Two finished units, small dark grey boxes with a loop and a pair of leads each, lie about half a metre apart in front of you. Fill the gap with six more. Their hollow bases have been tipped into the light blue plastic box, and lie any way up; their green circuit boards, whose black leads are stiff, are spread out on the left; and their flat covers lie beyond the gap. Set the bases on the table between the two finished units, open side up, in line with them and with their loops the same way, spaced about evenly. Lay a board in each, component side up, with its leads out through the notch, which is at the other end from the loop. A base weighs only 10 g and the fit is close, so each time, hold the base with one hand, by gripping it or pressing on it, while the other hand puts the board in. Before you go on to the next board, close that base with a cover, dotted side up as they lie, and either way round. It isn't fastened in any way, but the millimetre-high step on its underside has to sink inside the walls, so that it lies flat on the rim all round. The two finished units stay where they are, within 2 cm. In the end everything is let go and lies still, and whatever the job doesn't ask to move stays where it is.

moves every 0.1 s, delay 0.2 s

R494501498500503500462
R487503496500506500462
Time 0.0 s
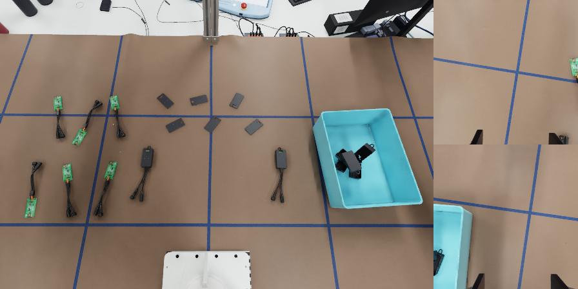C569 R687645326499600503599501514088 L299637332496600505599503512087

R468507490499515501462
R451510484499523502490
R430514478498533502476
R415517472498541503492
R404519469497546503500
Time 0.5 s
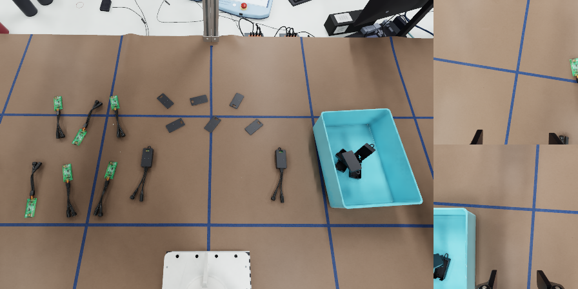C569 R681646324499600502600501503054 L299637332496600505599503512087

R398520466497549503500
R394521465496550503500
R393521465496551502500
R392521464496551502500
R392521464496551502500
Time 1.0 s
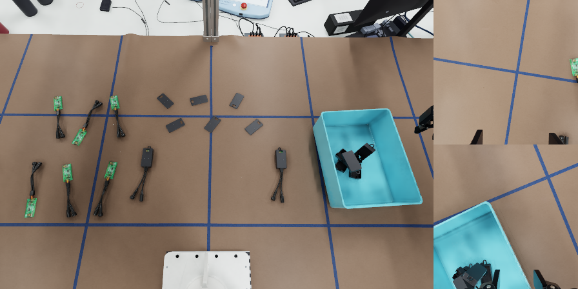C569 R652652316497600501590503457050 L299637332496600505599503512087

R397520466496549502500
R402519468496546502500
R415516472497540502500
R426514476497534502500
R444510482498526502500
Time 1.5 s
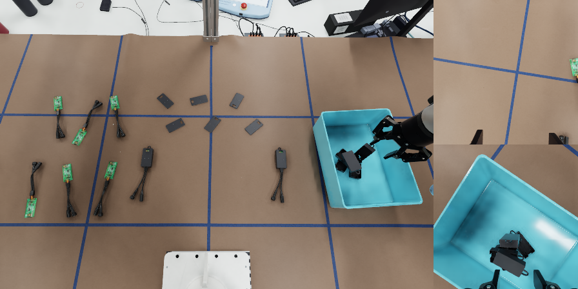C569 R621658306495600499557502418050 L299637332496600505599503512087

R458508487499519501500
R473505492500512501500
R483502495500507501500
R491501498500504501500
R495500499
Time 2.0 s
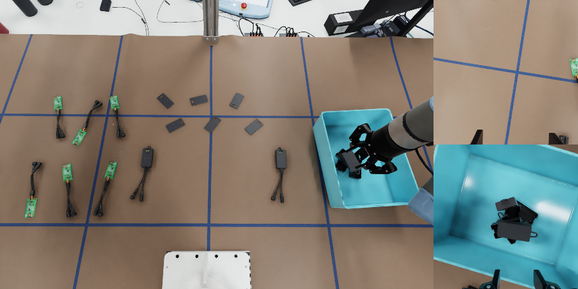C569 R605662301493600498534501406050 L299637332496600505599503512087

R497500500
R498500500
hold
hold
hold
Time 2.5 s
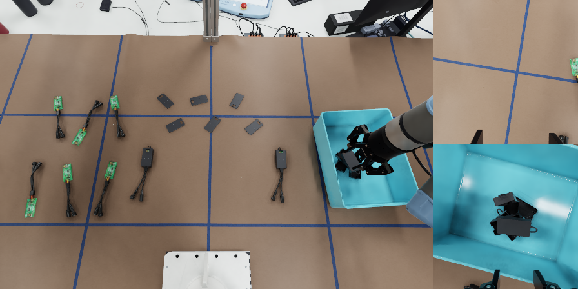C569 R604662300492600498531501405050 L299637332496600505599503512087

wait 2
R503501501501498496500
R505502503502497493500
R513506506505493485500
R518509509508490479500
R524511511510487473500
R527513513511486469500
R530513514512485466500
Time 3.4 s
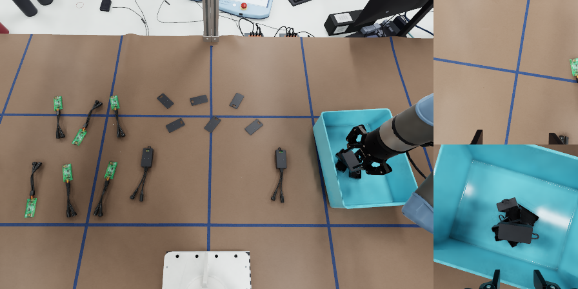C569 R606663301502600502535501406050 L299637332496600505599503512087

R530513514513484465500
R531513515513483464500
R530513515513483464500
R529512515512484465500
R529513514512484466500
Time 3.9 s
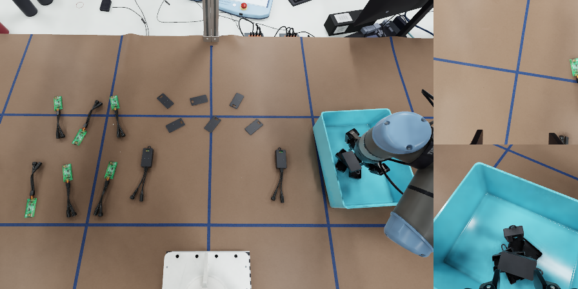C569 R615668305535592516549497413050 L299637332496600505599503512087

R527515514509488474500
R525518514507491481500
R520516512504494488500
R516514509502497493500
R512512507501498496500
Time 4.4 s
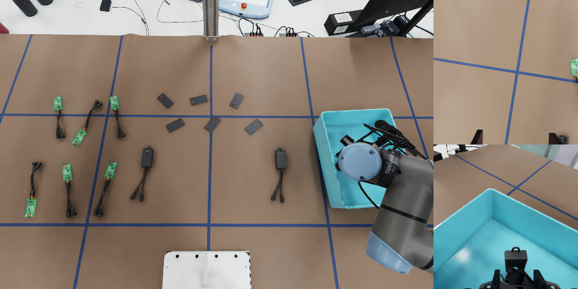C569 R623673310558575532559489420050 L299637332496600505599503512087

R510510505
R508508504
R507506503
R505504502
R504502502
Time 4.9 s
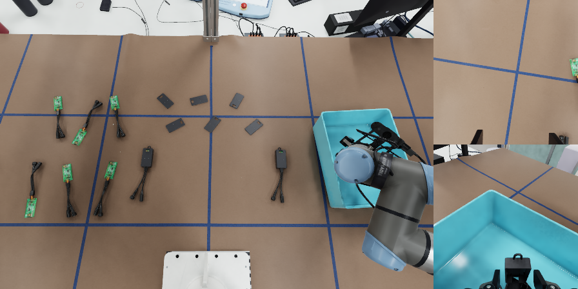C569 R626676312560572534560487421050 L299637332496600505599503512087

R503501502
R503500501
R502499501
R502499501
R502499501
R502499501
R502499501
R502499501
R502499501
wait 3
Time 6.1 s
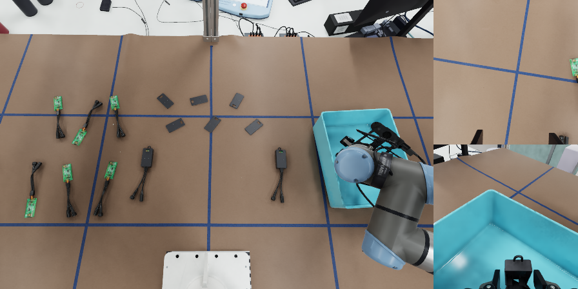C569 R627677312560572534560487421050 L299637332496600505599503512087

hold
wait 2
R500500499500500500460
R500500499500500500460
R499500499500500500460
R499500500
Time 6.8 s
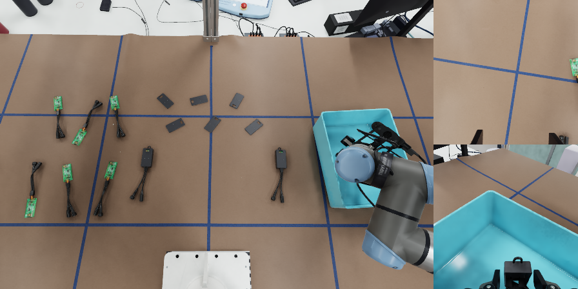C569 R628677312560572534560487421050 L299637332496600505599503512087

R499500500500500501465
R499500500500500501465
R499500500500500501465
hold
hold
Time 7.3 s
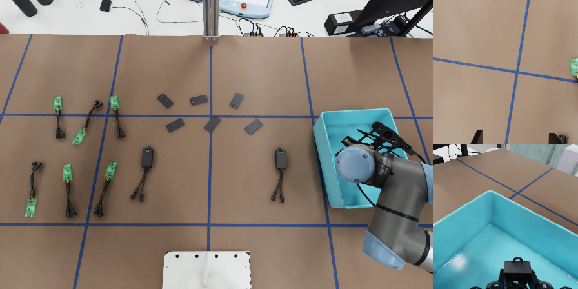C569 R628677312560572534560487421035 L299637332496600505599503512087

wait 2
R498494499
R498488499
R498478499496499500490
R498470498492498501490
R493463498479495503490
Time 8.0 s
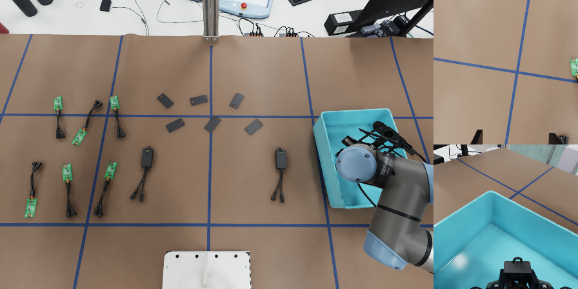C569 R627676312560573534560487421035 L299637332496600505599503512087

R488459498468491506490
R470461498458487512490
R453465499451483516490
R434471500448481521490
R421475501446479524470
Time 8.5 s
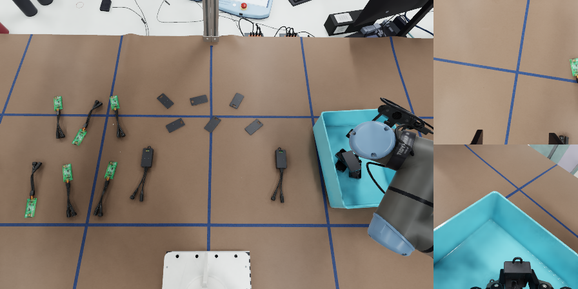C569 R625666311555582519566472430033 L299637332496600505599503512087

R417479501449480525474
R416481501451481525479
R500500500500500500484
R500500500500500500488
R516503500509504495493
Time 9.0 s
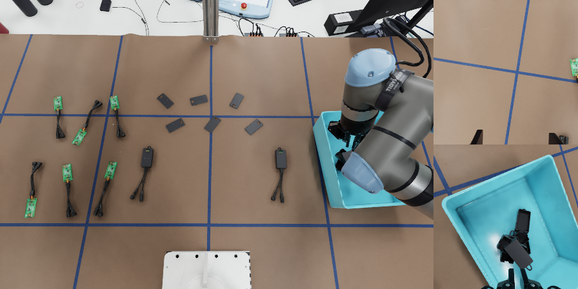C569 R603659311534592480585460464011 L299637332496600505599503512087

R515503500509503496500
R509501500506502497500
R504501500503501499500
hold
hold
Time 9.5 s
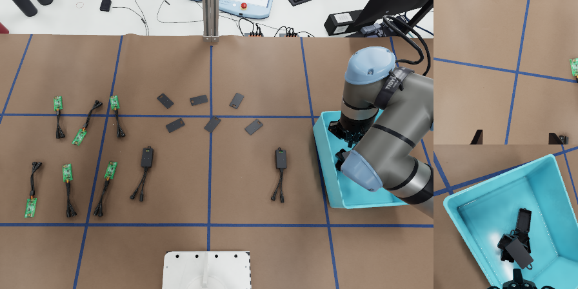C569 R605659311536592482583460462001 L299637332496600505599503512087

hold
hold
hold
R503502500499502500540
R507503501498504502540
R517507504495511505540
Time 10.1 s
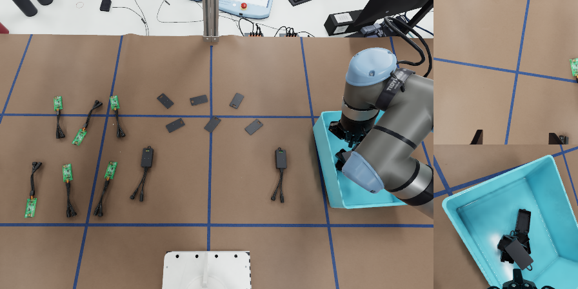C569 R605660311536592483583461461001 L299637332496600505599503512087

R527510507493517508540
R534514509491522510534
R538518510489526511519
R536519509489525510509
R533519509489523509509
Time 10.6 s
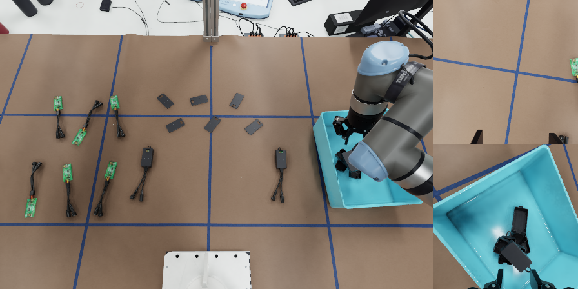C569 R611662312528592474580463453041 L299637332496600505599503512087

R526515507491518507500
R520511506493514506500
R513507504496509504500
R508504503498506502500
R504502502499503501500
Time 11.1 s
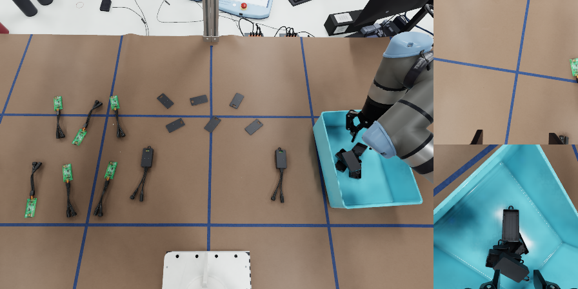C569 R619667314513591460572464440050 L299637332496600505599503512087

R502501501
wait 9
R503505502
R505510503
R512523508
R518535512
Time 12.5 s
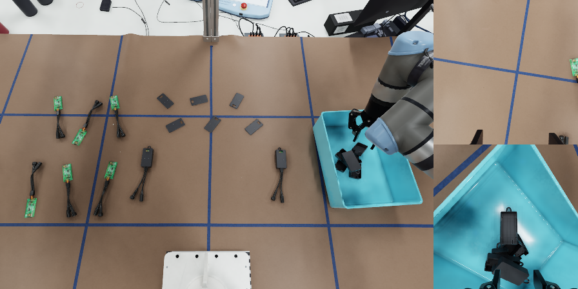C569 R621668315510590459570464438050 L299637332496600505599503512087

R521542511
R522547510
R517542503
R513537498
R508528495
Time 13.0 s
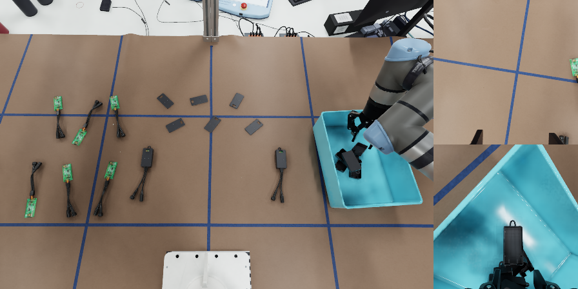C569 R626678318510591459570464438050 L299637332496600505599503512087

R505521494
R503516494
R502513494
R501510495
R501508495
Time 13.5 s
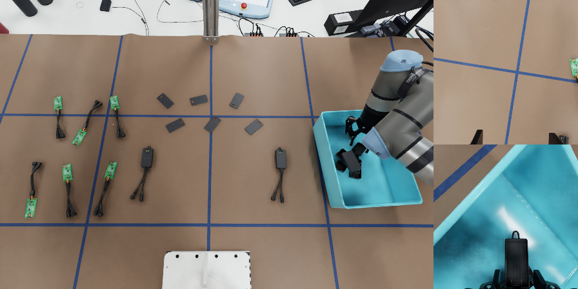C569 R629686317510591459570464438050 L299637332496600505599503512087

R501506496
R500504497
R500503498
R500502498
R500502498
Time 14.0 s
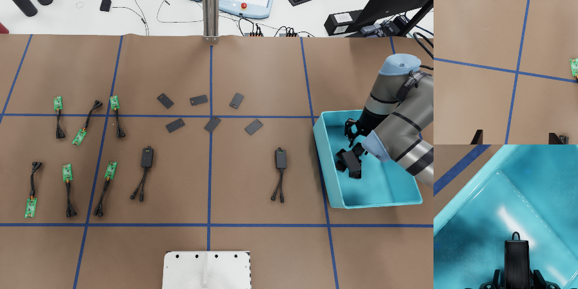C569 R629688317510591459570464438050 L299637332496600505599503512087

R500501498
R500501498
R500501498
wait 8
R500500501500500499460
R500500501500500499460
R500500501500500499460
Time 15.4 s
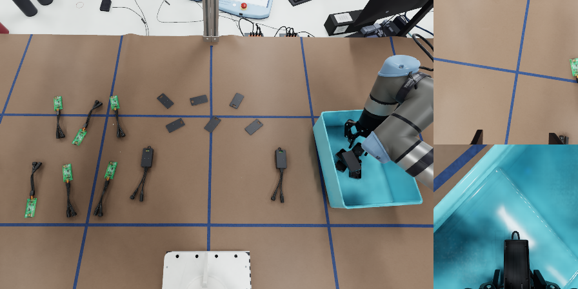C569 R629688316510590459570464438050 L299637332496600505599503512087

hold
R500500501500500500465
R500500500500500500465
R500500500500500500465
hold
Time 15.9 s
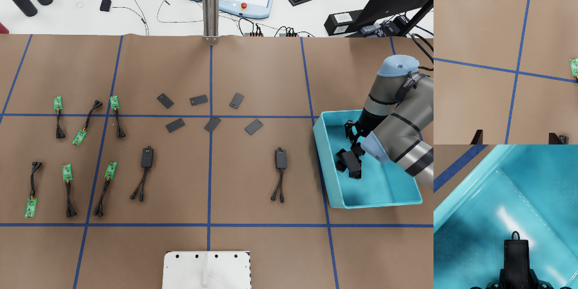C569 R629688316511590459570464438035 L299637332496600505599503512087

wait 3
R500495500
R500489501
R500479501501499500490
R501470502
R500453503506495503490
R500439502511492505490
R482431501517486507490
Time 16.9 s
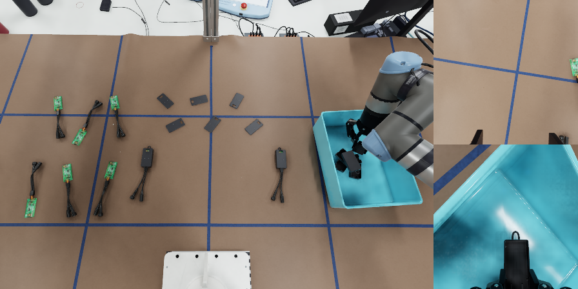C569 R628684316511591459570464439035 L299637332496600505599503512087

R463428500522482508490
R440439498524480508490
R423451497525479508490
R416465495523480507490
R415474495521482507490
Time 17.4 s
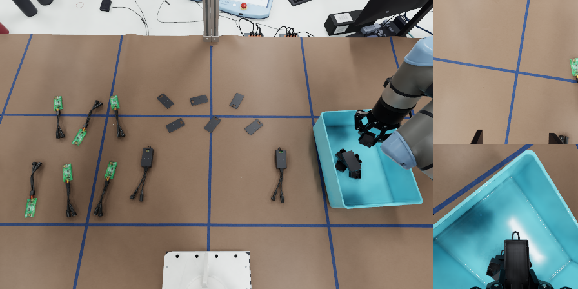C569 R621665317510597477581479445035 L299637332496600505599503512087

R424481495518485506490
R434486496515487505490
R449490497512491503490
R462493498509493502490
R475495499505496502490
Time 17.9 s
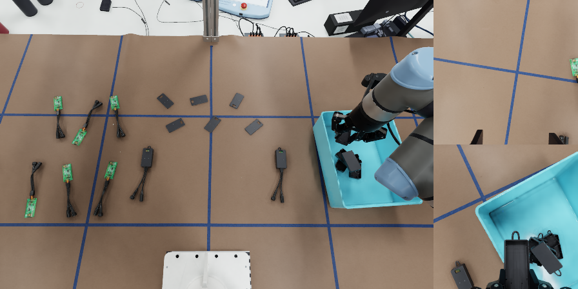C569 R598658316506600499590494457035 L299637332496600505599503512087

R485497499503497501490
R492498500
R496499500
R498499500
hold
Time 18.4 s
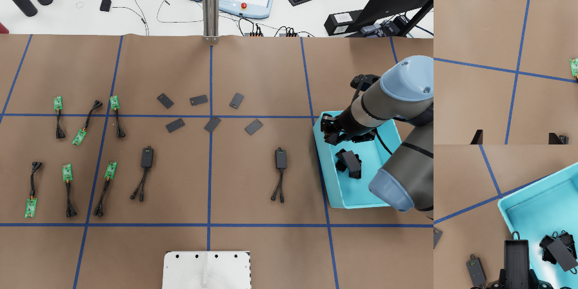C569 R590656315504600505592498462035 L299637332496600505599503512087

hold
hold
R494502500502497501490 L503502497500495500460
R488503500504493501490 L506505494500490500460
R469508498505491501490 L516511485500474500460
R451512497505489500490 L525517477500461500490
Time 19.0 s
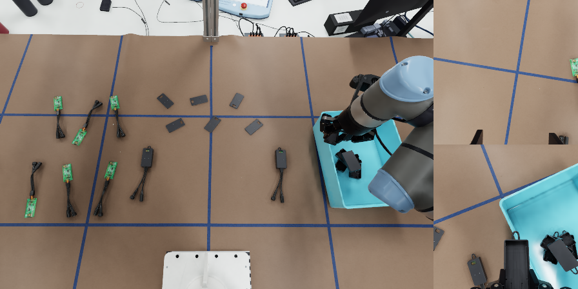C569 R589656315504600506593499463035 L299637332496600505599503513087

R429517495505490500490 L535524467499444500460
R411521494505490500490 L543530459499431500470
R400523493504492500490 L548534454499422500481
R393525492504492500490 L551537451500417501481
R390525492504493500490 L553540449500413501493
